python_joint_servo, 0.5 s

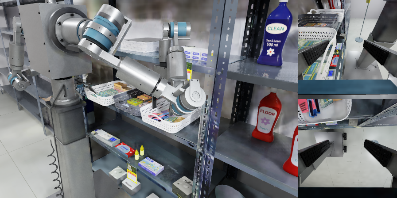R joints 140 -46 -103 -117 79 142 48, 272 -400 157, 1 1 -100, 1 -100 -1, 93. L joints 98 76 -96 -108 -77 89 78, 239 218 72, 11 -89 -45, -99 -12 -1, 93. Camera -352 -954 551, 65 67 -37, 72 -69 1
right.servo_j([2.448, -0.810, -1.799, -2.042, 1.372, 2.470, 0.834])
right.gripper.move(0.093)
left.servo_j([1.717, 1.330, -1.673, -1.884, -1.351, 1.557, 1.367])
left.gripper.move(0.093)

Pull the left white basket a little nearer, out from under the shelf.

left.servo_j([1.810, 1.336, -1.700, -1.936, -1.359, 1.563, 1.398])
